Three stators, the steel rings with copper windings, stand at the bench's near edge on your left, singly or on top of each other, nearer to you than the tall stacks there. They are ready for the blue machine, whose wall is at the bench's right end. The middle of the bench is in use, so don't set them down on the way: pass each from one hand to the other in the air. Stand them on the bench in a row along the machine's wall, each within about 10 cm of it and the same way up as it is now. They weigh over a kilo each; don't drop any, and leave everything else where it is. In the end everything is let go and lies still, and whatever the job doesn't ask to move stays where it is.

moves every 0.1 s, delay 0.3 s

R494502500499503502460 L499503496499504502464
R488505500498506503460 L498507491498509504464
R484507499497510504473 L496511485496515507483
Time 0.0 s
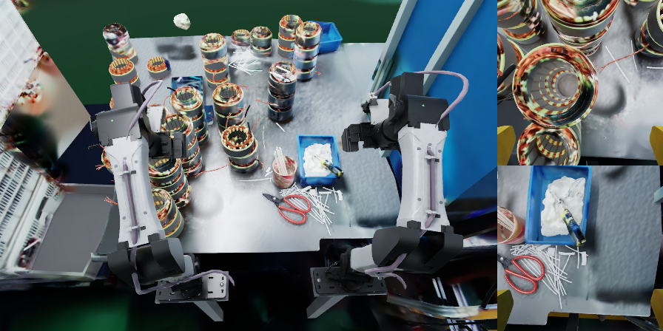C555 R576648371496590544600502505094 L440646367498589546600499505094

R484507499497512505491 L495510480497519508500
R485505499498514505495 L496508477497523509500
R485505500498515505500 L498508475498525510500
R485504500499515505500 L499509477498526510500
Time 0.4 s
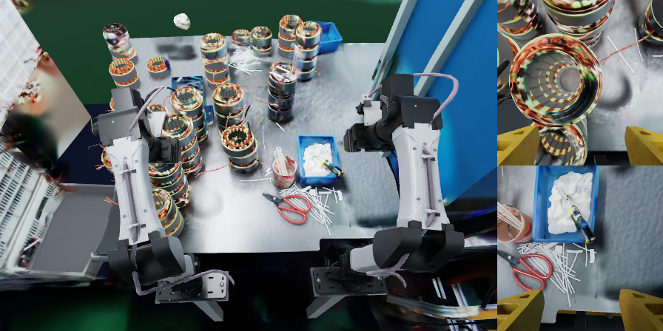C555 R570650371495591541600505501047 L438651364499591541600504495059

R486504500499515505500 L498510477497526509500
R486505500499515506500 L498510477497526509500
R486504500499515506500 L498511477497526509500
R485504500499515505500 L499510477497526509500
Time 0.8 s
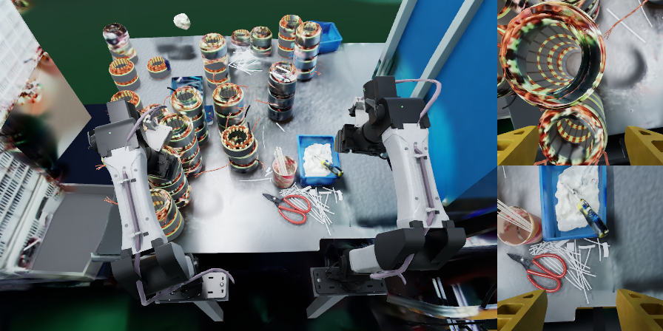C555 R565653370495592538599510490046 L436655357498593536595512473059

R485504501499515505500 L499510478497526509500
R485505502498515505500 L498511478496526510500
R486506502498515505500 L497512477496526510500
R485507502498515505500 L495512476496525510500
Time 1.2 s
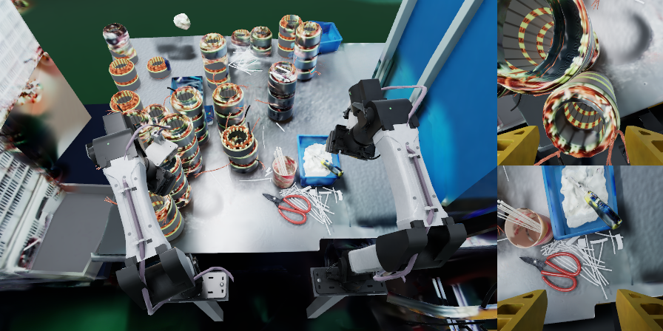C555 R559655370494593536597515479046 L435660350498595531585518450059

R485507502498515505500 L494511476496525511500
R485506502498515505500 L495511477496525511500
R487506502498514504500 L495510479496523510500
R490505502499512503500 L496507483497519509500
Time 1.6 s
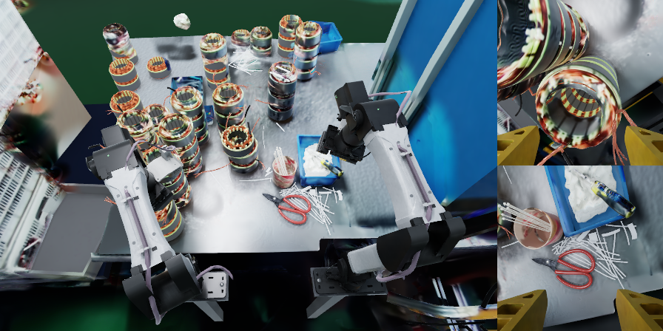C555 R553657369493594534593519467046 L433665343498596527569521431059

R492504502499511503500 L496505486497516508500
R492503502499510503500 L497504488498513507500
R492503502499509502500 L496504489498511506500
R493503503500508502500 L496503490499509505500
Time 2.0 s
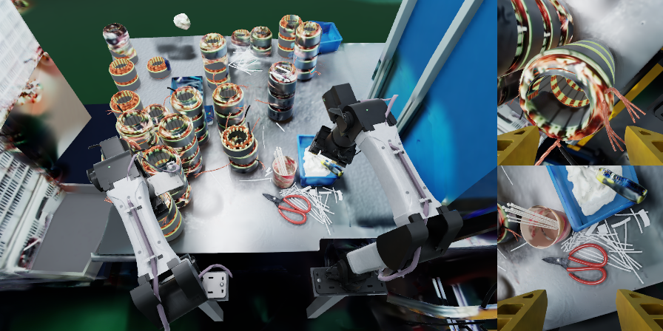C555 R549658369493594532588521457046 L432669338495597523552522418059

R493503503500507502500 L497503492499508504500
R493503502500507502500 L497502493499507504500
R494503502500506501500 L498501494500506504500
R497502502500505500500 L498500496501504503500
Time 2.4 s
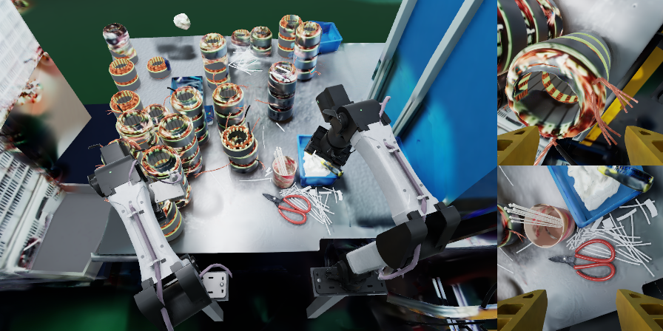C555 R546659369492595531584523451046 L432670335493598521543522412059

R499501503500504500500 L498499497501502502500
R500500503 L498498498
R500500502 L498498499
R501499502 L498498499
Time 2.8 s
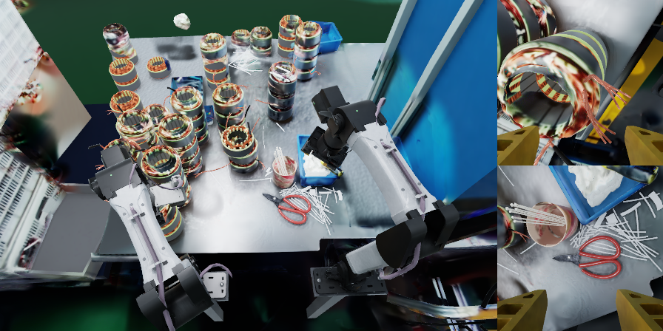C555 R545660369492595530582524447046 L432671334493598520538521410059

R500499502 L499498499
R500499502
hold
hold
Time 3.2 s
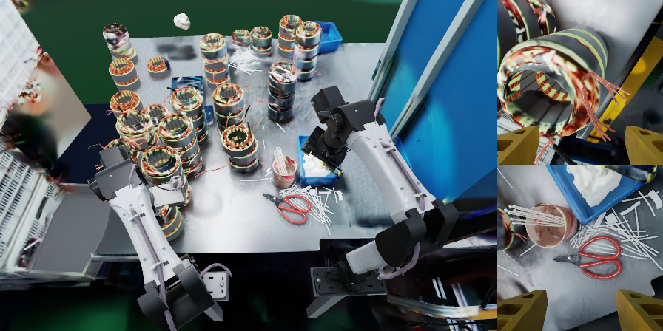C555 R545661369492595530581524446046 L431671334492598521538522410059

hold
hold
L496514503501505501495
L493528506501511501495
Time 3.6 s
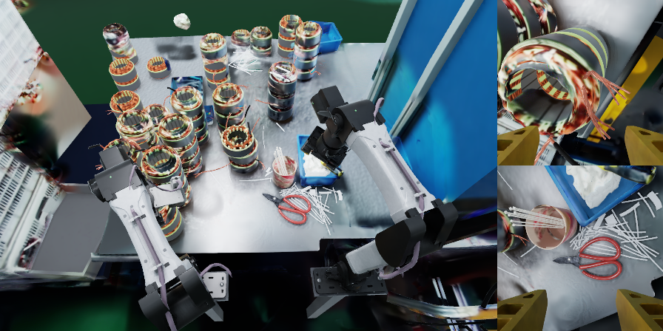C555 R545661370493595530581523446046 L431671334492597521538523410059

L497526502499511500500
L501525502498509498500
L501526506500505498500
L503528505500503497500
L505526502500502496500
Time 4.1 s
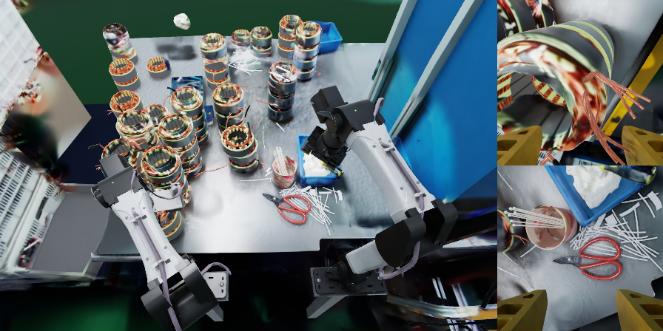C555 R545661370493595530581523446046 L428678335490597522530524408055

L505515502500502497500
L506507501501501497500
L505502502501501497500
L505502502501501497500
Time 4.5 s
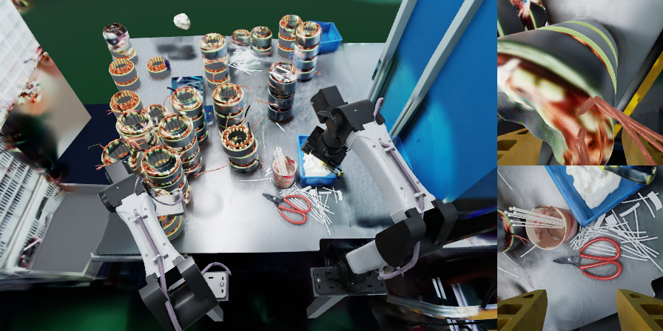C555 R545661370493595530581523446046 L427687336491597521529523407055

L505501502501501497460
L505501502501501497460
L504501502501501498466
L504501503501500498469
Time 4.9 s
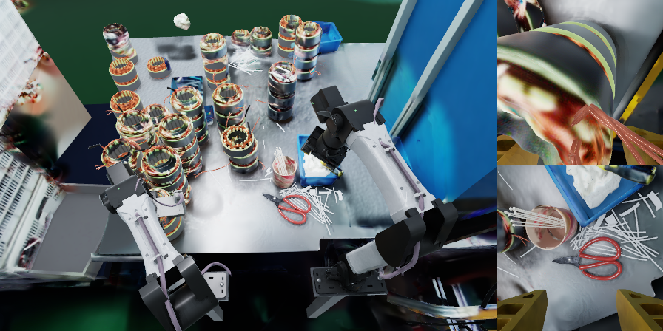C555 R545661370493595530581523446046 L427687336491597521529523407035

L504501503501500498469
L503501503501500498469
L501493503505500499490
L499485504508500500490
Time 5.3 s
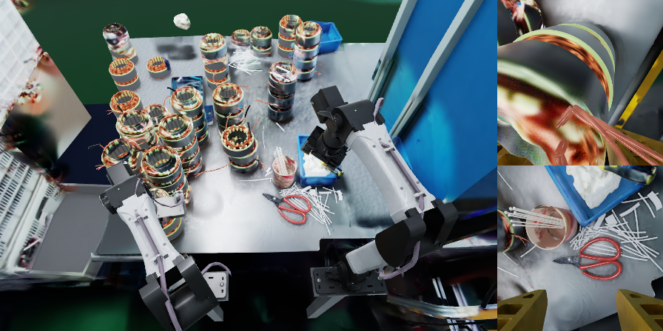C555 R545661370493595530581523446046 L427687336491597521528523407032

L499476502510501501490
L498466500511502502490
L501456495510502504490
L501446495510502505490
L511447502515501509490
L517450511521501513490
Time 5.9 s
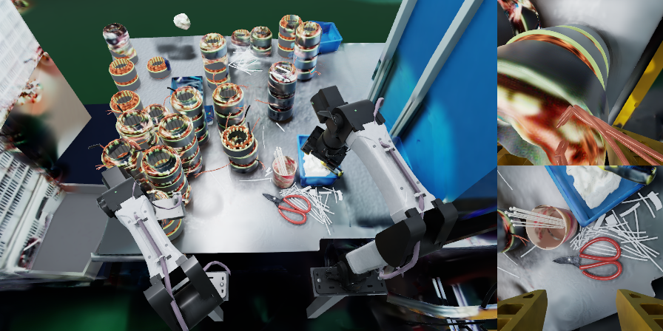C555 R545660370493595531581524446046 L429686332496598520531520407032

L526456517523500514490
L532464517521497511490
L531474516518492508490
L527480514518487507490
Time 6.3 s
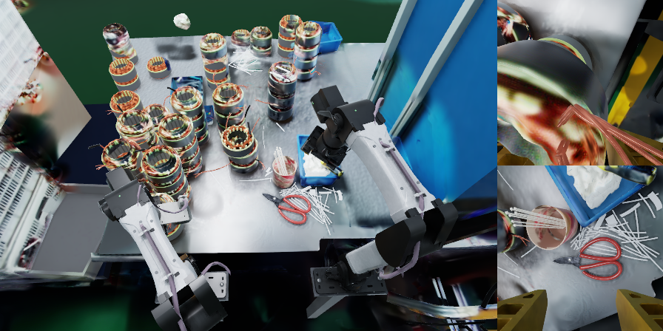C555 R545660370493595531581524446046 L437680330494597525525526407032

L522486515518483508490
L517486519520480508490
L515485524523478508490
L514485528525478508490
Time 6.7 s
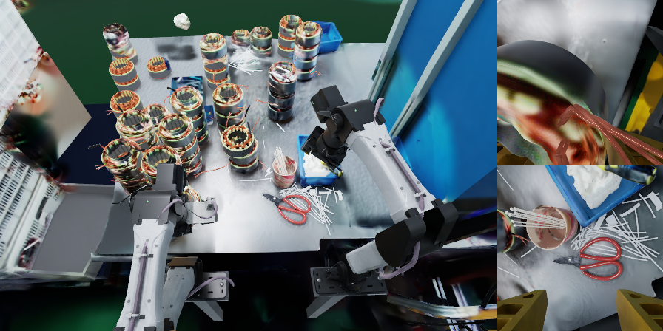C555 R545660370493595531581524446046 L454681331494596529514529406032

L515486531527480508490
L516485533528482508490
R491500501499504502500 L517484535529483508490
R482499501498508504500 L519482537530485508490
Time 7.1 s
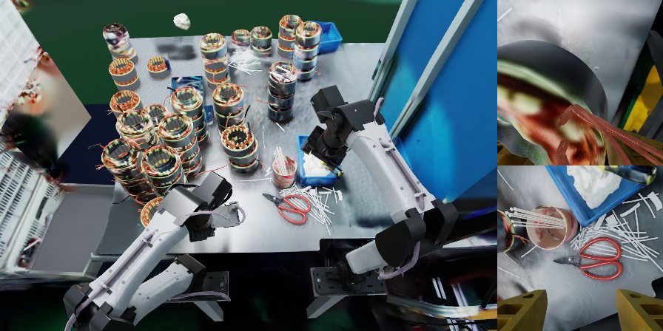C555 R545660370493595531581524446046 L466687332488594531518533407032

R476500502497512505500 L520481539531487508490
R476501501496515506500 L522481540532489508490
R477502501495517506500 L524479542533491507490
R478503500495518506500 L527476543533492506490
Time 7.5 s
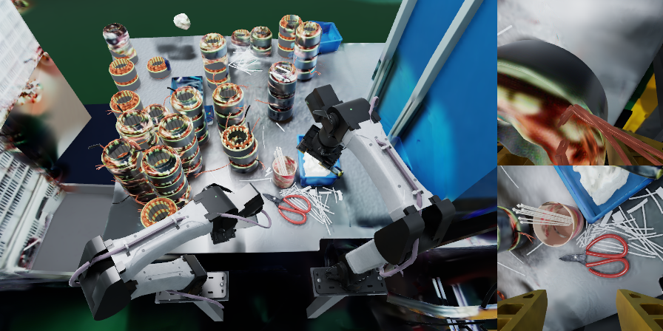C555 R539660371491595530578526444046 L477693334481592534524538410032

R479506499495518506500 L530473545534493506490
R480510499495518506500 L535469547535495505490
R481512500495518506500 L542464552536497502490
R488509501497514504500 L532457549535499501490
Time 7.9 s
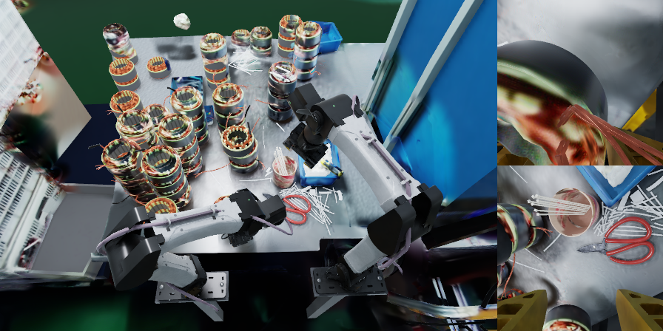C555 R530660371488595528568528433046 L485701335471589536525543413032

R488511500496513504500 L532456549534499501490
R485513501496513504500 L532455550533500503490
R481518500495514505500 L538456552532500503490
R480520498494514505500 L538454552532501503490
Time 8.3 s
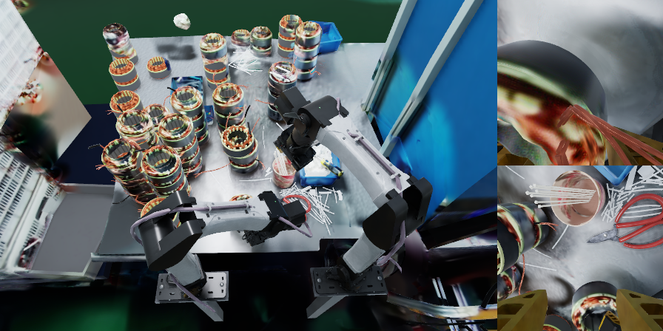C555 R524663372487595527557530423046 L495704339470586540528548417032

R489517495494511503500 L528452547531502502490
R489519493494510502500 L525451546531503502490
R486521491494508501500 L517451542530503503490
R482523488494506500500 L514451540530503503490
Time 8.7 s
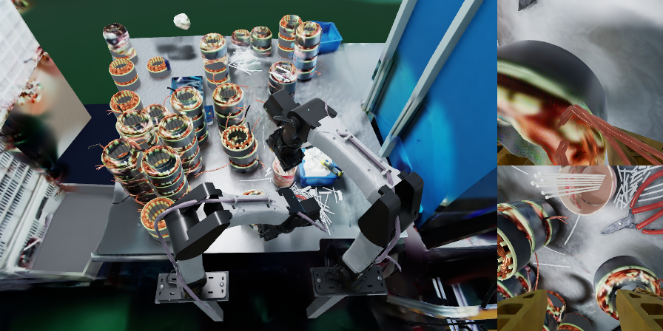C555 R517665373484595528546532417046 L505706344467585542529551419032

R489521489494505498500 L509450538530503502490
R493519490495504498500 L508449537529503502490
R495517491496504497500 L508450537529503503490
R495517491497503497500 L508450537529503502490
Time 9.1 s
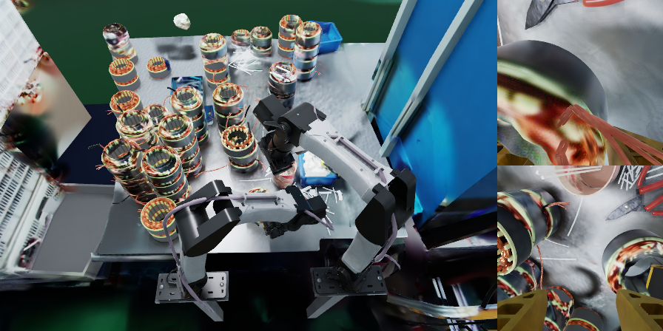C555 R511668371482595526541532415046 L507706345467584543529552420032

R496517492497503496500 L507452537529503502490
R501516494497503496500 L503458534527503503490
R502515494497502496500 L498463530524502505490
R501515494497502496500 L495468526522502506490
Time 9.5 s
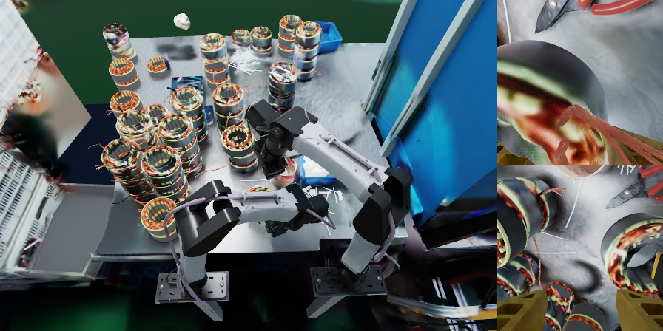C555 R507669369481595526540532414046 L509703347469583546530555422032

R499516493497501496500 L494472523520502505490
R499516494497502496500 L495476521518502504490
R502515495497502496500 L495478518516501504490
R504513496498502496500 L496481516514501504490
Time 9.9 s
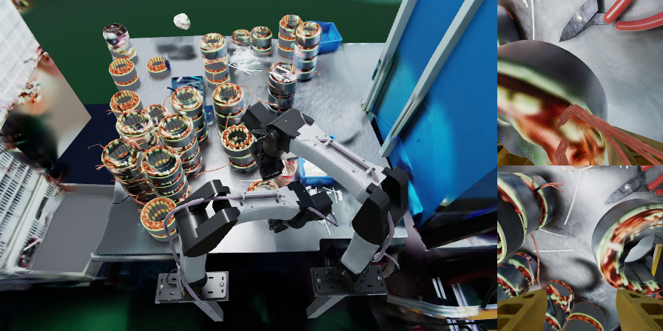C555 R505669368481595526539531414046 L510700350468579552528561426032

R506512497498501496500 L497485514512501504490
R506512497498501496500 L497488511510501503490
R507513497498501496500 L498490509508501503490
R507512497498501496500 L498492507506501502490
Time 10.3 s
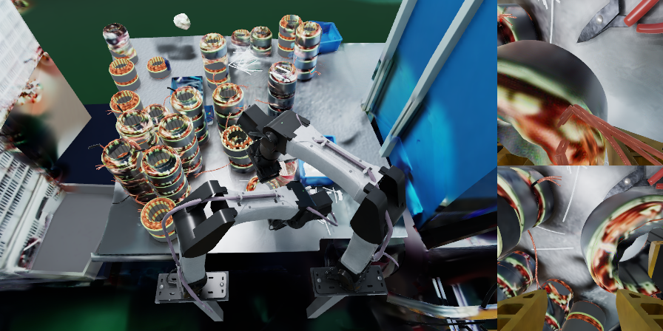C555 R503670368481595526539531413046 L509697352468575558528566430032

R505510498498501497500 L499494506505501502490
R503505499 L499495505504501502490
R502504499 L499495505504500502490
R502503499 L499495505504500502490
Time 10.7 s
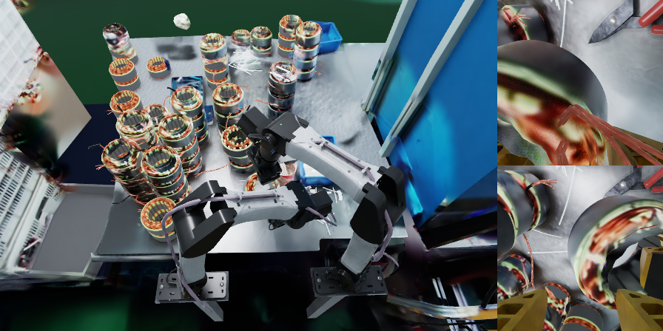C555 R505672367484595525539529413046 L509695353467573560527569432032

R501502500 L499496505504500502490
L498496504504500502490
L498496504503500502490
L498496504503500502490
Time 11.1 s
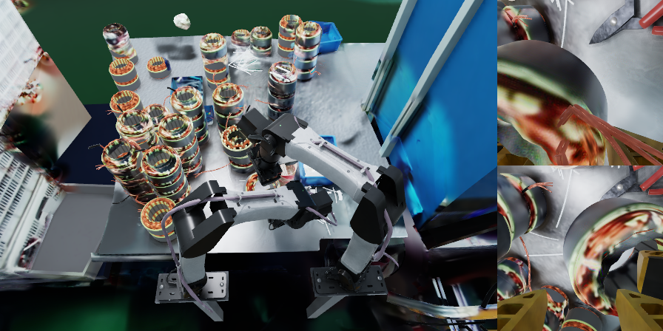C555 R505673367485596524539528413046 L509695353467572561527569432032

L498496504503500502490
L498497504503500502490
L498497504503501502490
L498497504503501502490
L498497504503500502490
L498497504503500502490
L498497504503501502490
R502506497500500499500 L498497504503501502490
R503513494499501499500 L498497504503500502490
R503519496 L498497504503500502490
R500517499 L499497504504500502490
R498512502 L499497504504501502490
R499507501 L498497504504500502490
R500507501 L498497504503500502490
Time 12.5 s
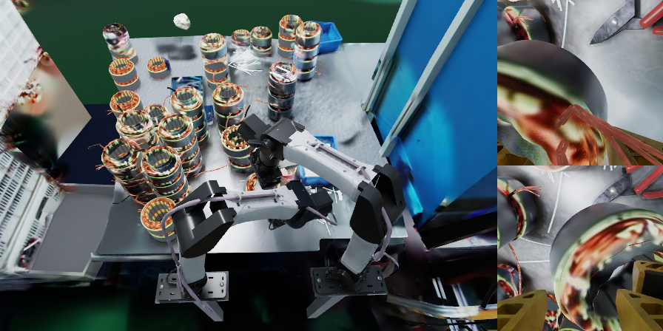C555 R505679366487597522539526412046 L509695353467572561527569432032

R499508502 L498497504503500502490
R499509503 L498497504503500502490
R499510503 L499497504503500501490
R499509502 L499497504503500501490
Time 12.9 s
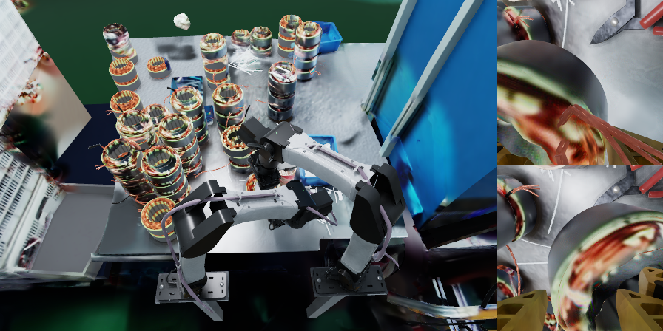C555 R505681367486596523539527412046 L509695353467572561526569432032

R499508502 L499497504503501502490
R499507503 L499497503503501502490
R500506502 L499497503503501502490
R501505501 L499497504504500502490
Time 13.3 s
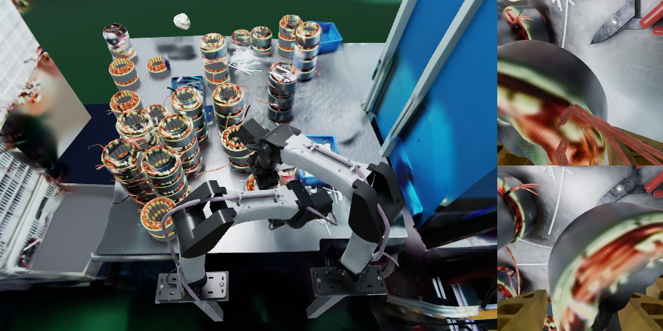C555 R504683368486596523539527412046 L509695353467572561526569432032

R501504500 L498497504504500502490
R501504500 L498497504503500501490
R501504500 L498497504503500502490
R501504500 L498497504504500502490
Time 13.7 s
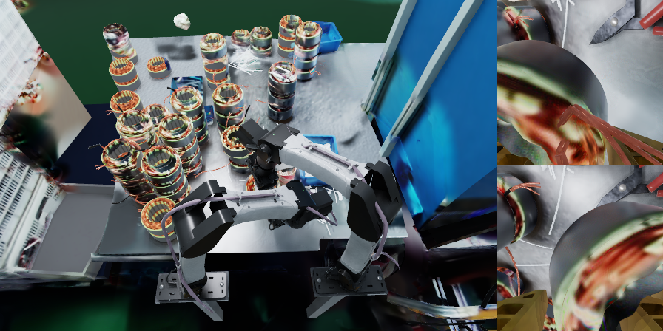C555 R504683368486596523539527412046 L509695353467572561526569432032

R502503500 L499497504504501501490
R502503499 L498497504504500501490
R502502499499500499460 L498497504503500502490
R502502499499499499460 L498496504504500502490
R501499499499499500469 L498496504504500502490
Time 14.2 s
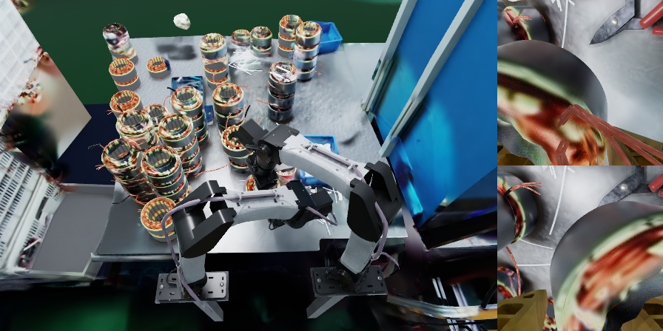C555 R503684369485596524539528412046 L509695353467573561527569432032

R500499499499500500469 L498496505504500502490
R500499499499500500469 L498496505504500502490
L498496505504500502490
L498496505504501502490
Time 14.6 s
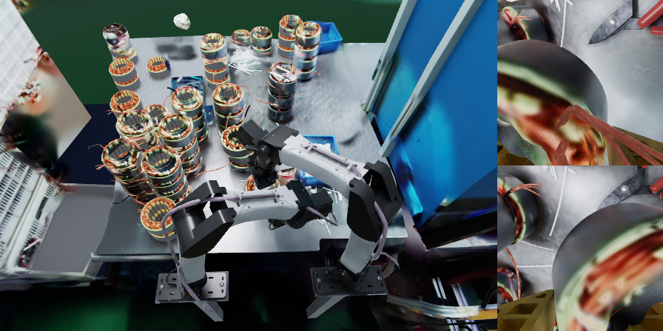C555 R503685369486596524539528412032 L509695353468573560527568432032

L498496505504501502490
L498495505505501502490
R500498500 L498495505505501502490
R499497500 L497495505505501503490
R499497500 L497495505505500503490
R499497501 L497495506505500503490
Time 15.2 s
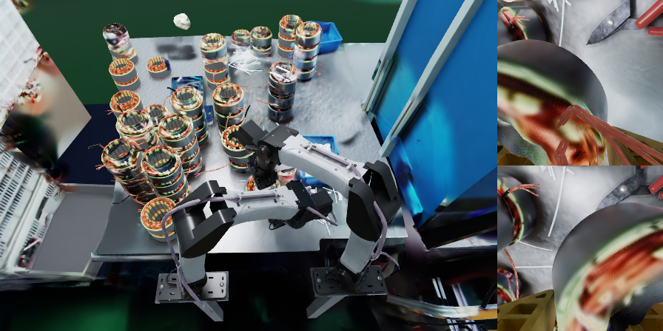C555 R504685369486596523539527412032 L510696353468574560527567431032

R499497501 L497495506505500502490
R499497501 L497495506505500503490
R499496501 L497494506505501503490
R499496501 L497494506506501503490
R497489503503500503490 L497501502502500503514
R495481504505500505490 L496507498499500503513
R494473505507500507490 L496513494495499502511
R490464505509499509470 L495525487487498501500
R490465504509499509470 L498519481486497500500
